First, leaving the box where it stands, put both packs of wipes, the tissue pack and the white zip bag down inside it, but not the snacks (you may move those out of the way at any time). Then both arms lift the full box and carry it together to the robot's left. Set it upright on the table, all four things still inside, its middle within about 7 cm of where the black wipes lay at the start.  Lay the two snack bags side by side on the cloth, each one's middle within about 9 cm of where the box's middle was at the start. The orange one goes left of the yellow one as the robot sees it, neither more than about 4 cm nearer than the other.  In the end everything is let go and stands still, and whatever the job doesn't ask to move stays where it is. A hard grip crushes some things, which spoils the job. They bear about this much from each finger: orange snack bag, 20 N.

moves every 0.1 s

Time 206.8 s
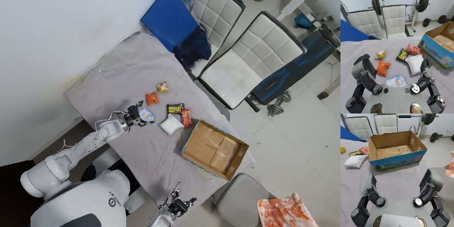C585 R519744162566527570573499432121e429719057 L464738272585524547549499413121e345732201

R497500505498498501500 L500502501499500502481
R495500511496497502500 L500504503498501504481
R490499522492494504500 L500504506498502507487
R487498530489491505500 L499505508497502509500
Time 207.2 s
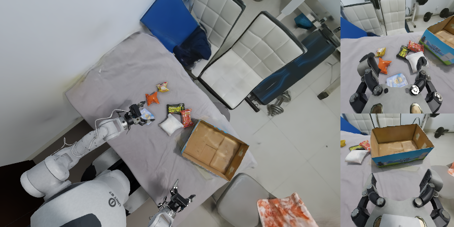C585 R516746165561536570576498435121e432721058 L464740273584530545548499412102e345732203

R486494534489490505500 L499505509497502510500
R486494534489490505500 L500506509497502511500
R486494534489490505500 L500506510496502511500
R487494534489490505500 L500508511496502511500
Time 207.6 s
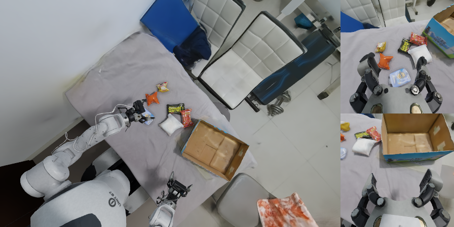C585 R510746178547554570585495447121e447730066 L464743276579546540545501411102e349733211

R487494535489490505500 L499508512496502512500
R487496536489490505500 L499508511496503512500
R488496536490490505500 L500507511496503512500
R488497536489490505500 L500508511496502512500
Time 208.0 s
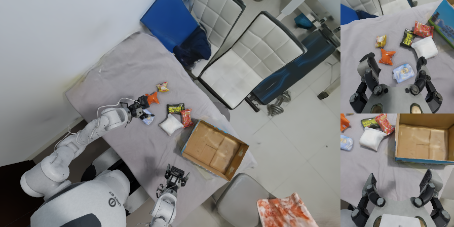C585 R504746192530571563592495462121e465736086 L463748280569564534541504409102e355732222

R489499536488490506500e542499552 L500508511496502512500
R490500536489489506500e553488546 L500508511495503512500
R493501534488490505500 L500508511495503512500
R494503533487490505500 L500508511496502512500
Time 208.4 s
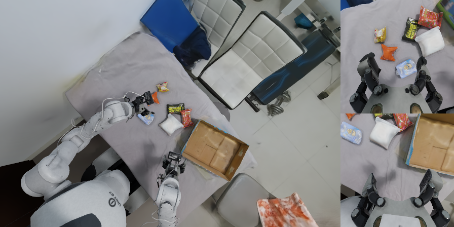C585 R498748206512584553597502476121e485732103 L462751284558577527537504407102e363730232

R499504532490497501500 L500509510496502512500e511485531
R500505533495505499500e522480537 L500509510496503512500e509482534
R493508534497508500500 L498509513496503513500
R494508534498510500500 L499509511495502512500
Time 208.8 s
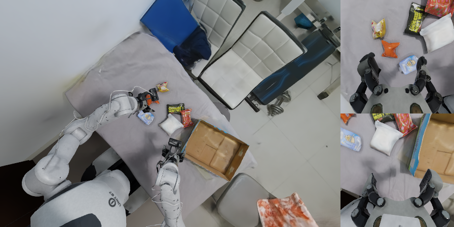C585 R497751219515588546595501469121e495723118 L462755287544588519532504406102e368724243

R493510533499511500500e500490535 L499509511496502512500e514480528
R494511532499511500500e502487533 L499509510496502512500e512476530
R498512532498510499500 L497509513496502513500
R497512533499510499500 L499509511495502513500
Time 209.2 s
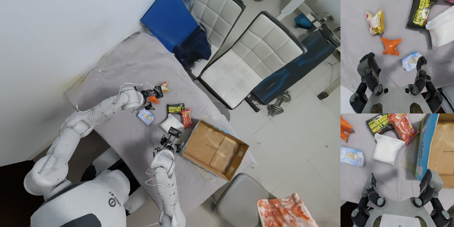C585 R496755232522588542589500454121e493720131 L462759290530595511528502404102e374716253

R497513532499511500500 L497509512496502513500e514463531
R497514531498511500500e485490534 L496508514497502513500
R499508519499506500500e493491521 L497504511499501508500
R499506516499505500500 L499503507498501507500
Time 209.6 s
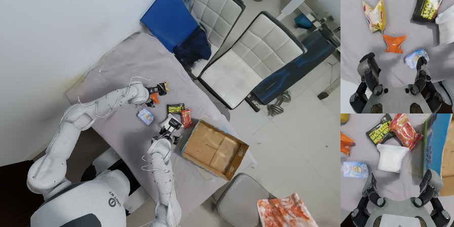C585 R495760242526589537582500443121e488717143 L462762294516599506526502403102e380705261

R501508518499507500500 L499505505497501507500e514480511
R498508519499506500500 L498504508498501507500
R500505512500504500500 L498502508500501505500
R501503510500504500500 L499503504499501504500
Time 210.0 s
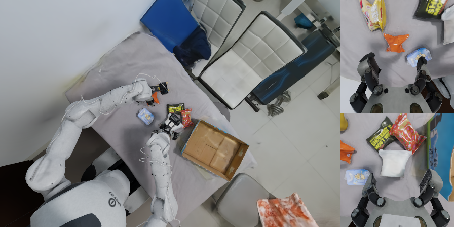C585 R495763248529589534578499437121e484715149 L461764296508600504524502403102e385700263

R501503509500504500500 L499503502498501504500e508486506
R499503509 L499503503499500504500e508485506
R500503508500503500500 L498501506500500503500
R501502508500503500500 L498501505499500503500
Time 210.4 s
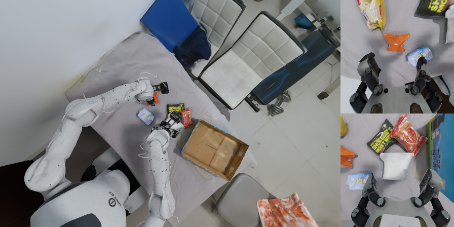C585 R495764251530589533575499434121e481714153 L461765297503600502523501403102e388696265

R500501508500503500500 L499502502499500503500
R500502507 L500502501499500503500e508488503
R500501505 L500502501e505486505
R501500502 L498500505
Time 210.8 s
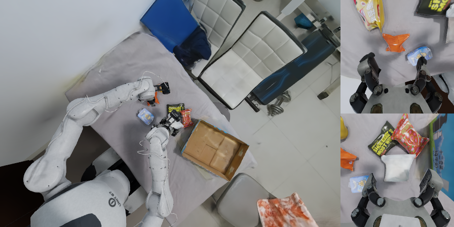C585 R495765254531589532574499432121e479713155 L461765297500600500522500402102e391693265

L498500504
L499500502
hold
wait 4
R500506500500501500500 L499506500500502500500
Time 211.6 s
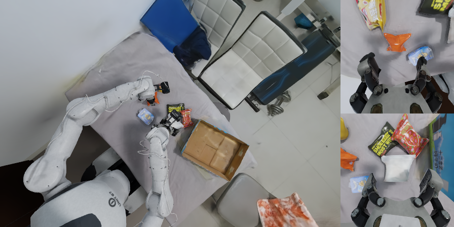C585 R495765254531589533574499432121e478713155 L461765297501600501522501403102e391692265

R499511500 L499513500500503500500
R498522498 L498525500500504501500
R498526498 L498531499500504501500
R498522497 L498524498500503501500e505500498
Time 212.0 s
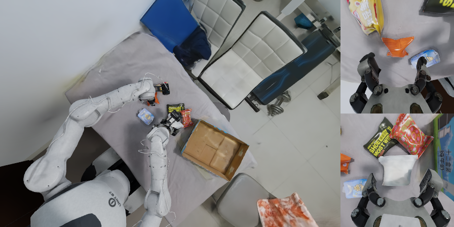C585 R495772254532589532573499432121e476715155 L461774298501600501518500402102e393694264

R498517498 L498519499e505498500
R499515499 L499516502
R499515498 L499516500
R498513498 L500514498
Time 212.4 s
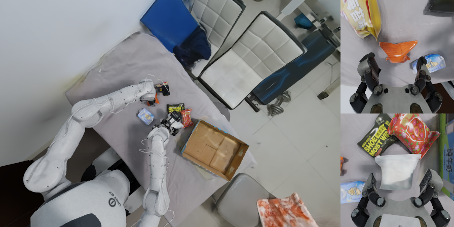C585 R495778254532589532573499432121e474716155 L461780298501600501517501402102e394695263

R498508499e492503501 L499509498
R498506499e492502502 L499508498
R498507499 L500508499
R499509499 L500509498
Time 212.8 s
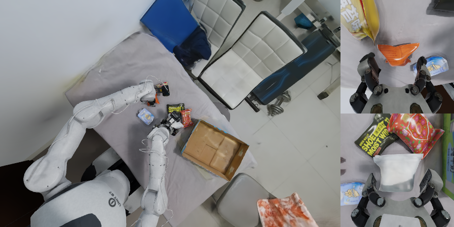C585 R495780254531589532573499432121e472717155 L461783298500600501517501402102e395696263

R499508499 L500509498e505497499
R498508499 L500509498e505497500
R499506499 L499506501
R499504499 L500503500
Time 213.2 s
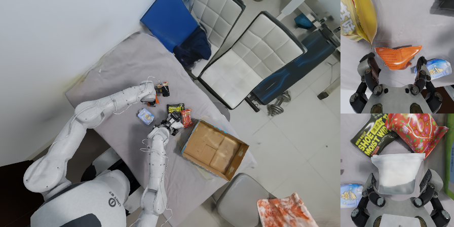C585 R495782253531589532573499432121e471717156 L460786298500600501517501402102e397695262

R499502500 L501501499
hold
L501500498
L501500498
L501500498
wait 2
R499502499 L501502499
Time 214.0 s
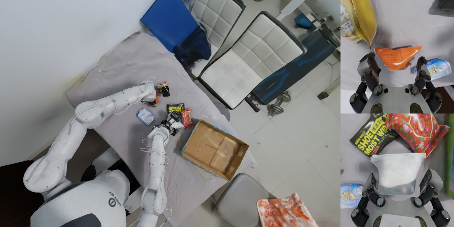C585 R495783253531589532573499432121e470717156 L461786298500600501517501401102e397695262

R499503499499500499500 L501504498
R499504499 L501505499
R500504500 L499505500
R501504500 L499505501
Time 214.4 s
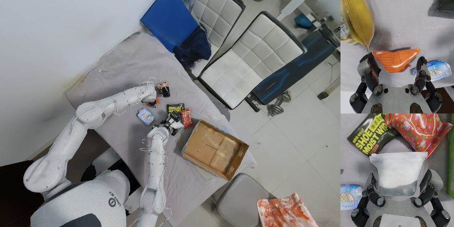C585 R494784253532589531573498432121e470717156 L461788297500600501517501401102e398696261

R501505500 L499505501
R500505500 L499505500
R500505499 L499506500
R500505499 L499506500
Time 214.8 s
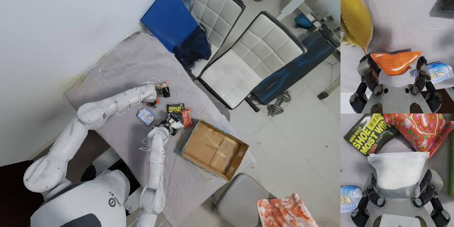C585 R494786253532589531573498432121e469717157 L461789297500600501517501401102e399696261

R500505499 L499505501
R500504500 L499505501
R500500500 L500500500
R500500500 L500500500
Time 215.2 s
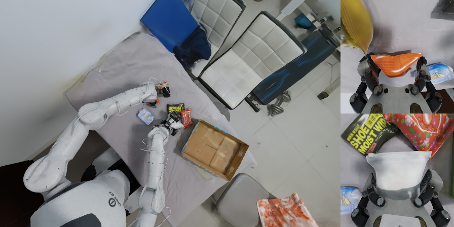C585 R494787253532589531573498432121e469717157 L462790297500600501517501401102e400696260

hold
hold
hold
hold
R502500501501500500494 L499497501500500500494
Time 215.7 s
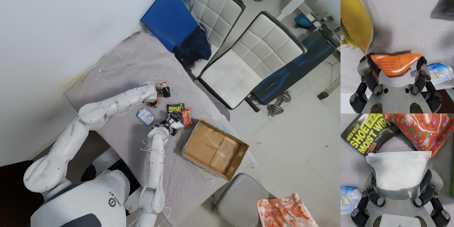C585 R494787253532589532573498432120e468717157 L462790297500600501517501401101e400696260

R504500503501500500494 L499494501500500500494
R503501501500500500488 L499495501500499500488
R501501500500500500488 L500497501500499499488
R500500500500500500488 L501499501500500499488
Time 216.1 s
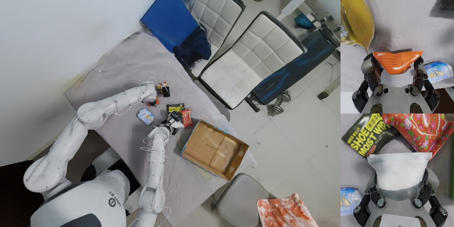C585 R495787254532589532573498432107e469717157 L461789298500600501517501401086e399696261

R500500500500500500488 L500499501500500500488
R500500500500500501488 L500500500500500500488
R500500499500500501488 L501500500500500500488
R500501499500500500488 L501499500500500500488
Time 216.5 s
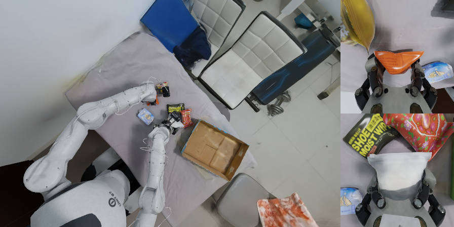C585 R495787254532589532573499432098e469717157 L461788298500600501517501401070e399696261

R500501499500500500488 L501499500500500500488
R499501499499500500494 L500500500500500500488
R499501499499500500494 L500500500500500500488
R500493499500500500494 L500494500500500500494
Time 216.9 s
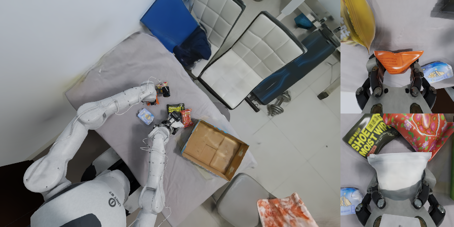C585 R495787254532589532573498432098e469717157 L461788298500600501517501401067e399696261

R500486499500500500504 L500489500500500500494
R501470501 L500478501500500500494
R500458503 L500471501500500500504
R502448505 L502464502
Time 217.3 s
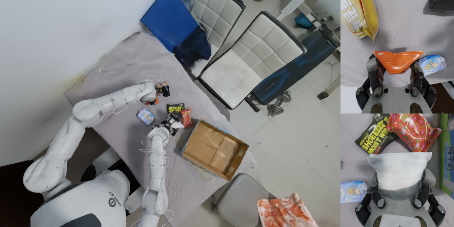C585 R494776253531590531573498432098e473716155 L461780297499600501517501401067e395692264

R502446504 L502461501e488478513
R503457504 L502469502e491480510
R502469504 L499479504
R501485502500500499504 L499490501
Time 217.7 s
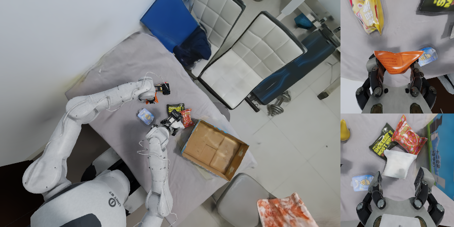C585 R495762253531590532573499432091e478713156 L461769298500600501517501401067e393687267

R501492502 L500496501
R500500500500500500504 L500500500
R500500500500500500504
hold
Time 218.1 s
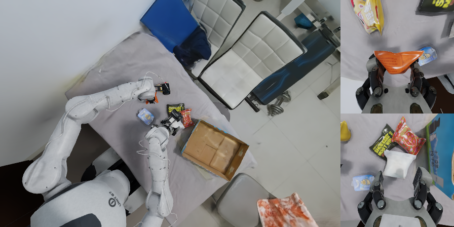C585 R495761253531590531573498432084e478712156 L462769298500600501517501401067e392686267

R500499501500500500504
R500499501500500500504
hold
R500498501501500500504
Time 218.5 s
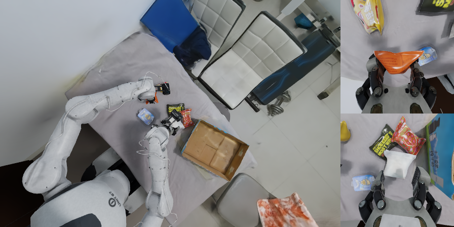C585 R495761253532590531573498432078e478712156 L461769298500600501517501401067e392686267

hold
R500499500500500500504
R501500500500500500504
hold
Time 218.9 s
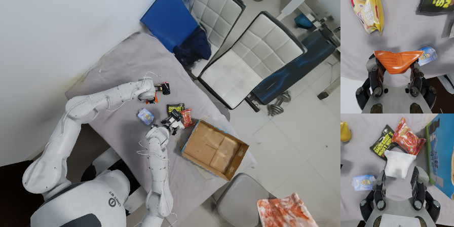C585 R495761254532590532573498432070e478712156 L461769298500600501517501401067e392686267

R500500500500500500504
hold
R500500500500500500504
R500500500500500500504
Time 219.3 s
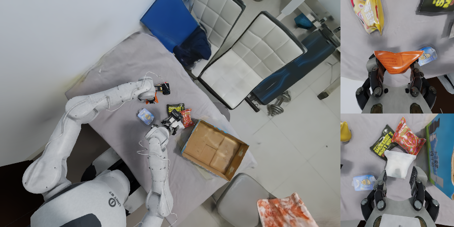C585 R495761254531590532573498432063e478712156 L461769298500600501517501401067e392686267

hold
R500500500500500500504
hold
R500500500500500500504
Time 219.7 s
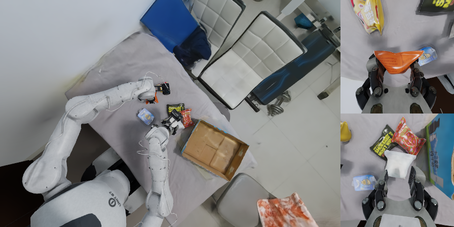C585 R495761254531590532573498432056e478712156 L461769298500600501517501401067e392686267

R500500500500500500504
hold
R500500500500500500504
hold
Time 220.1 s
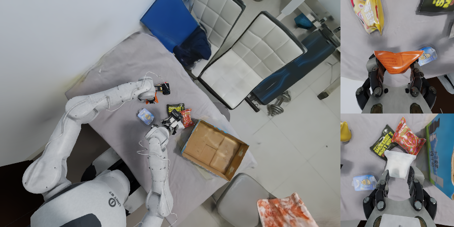C585 R495761254531590532573498432050e478712156 L461769298500600501517501401067e392686267

R500500500500500500504
R500500500500500500504
hold
R500500500500500500504
